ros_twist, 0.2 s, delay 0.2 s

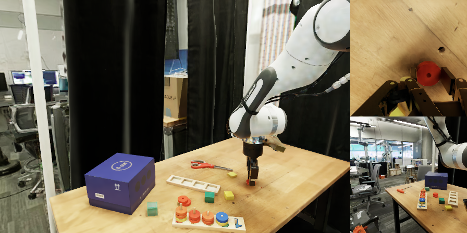R 503 -271 18, -2 -2 -100, -59 81 0, 35. Camera 139 482 483, 71 -67 -24, -69 -72 -3

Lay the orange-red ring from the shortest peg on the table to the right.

twist: {linear: {x: 0.002, y: 0.002, z: 0.003}, angular: {x: 0.00, y: 0.00, z: 0.00}}
gripper: {position: 0.000}
